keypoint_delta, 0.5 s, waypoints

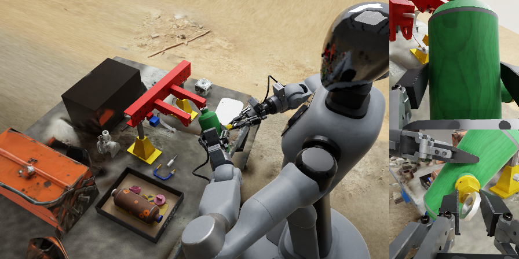R 156 964 865, -88 19 -43, -41 11 90, 24. L 73 954 848, -12 21 97, 92 -33 19, 76. Camera 1189, 1 75 66, 100 -1 0

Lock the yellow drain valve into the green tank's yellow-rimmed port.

R499501501491498520512499476 L502499501464514492540487508
